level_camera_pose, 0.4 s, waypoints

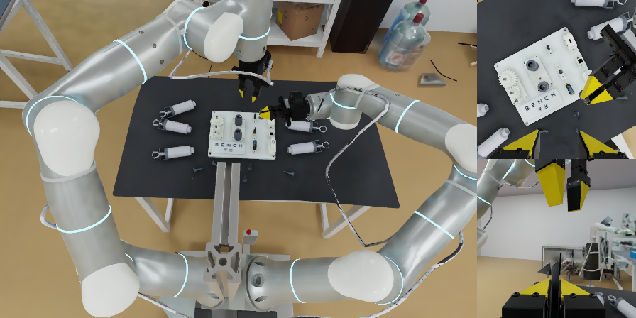R 112 792 646, -98 -1 -19, -19 -1 98, 6. L 54 696 645, -1 100 0, 85 1 -53, 34. Camera 1034, 2 87 49, 100 -3 0
R528698412402499481481499598006 L513674411499600500585501447034

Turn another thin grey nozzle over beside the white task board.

R525698414402490484484500599000 L518674410500600500585501447034
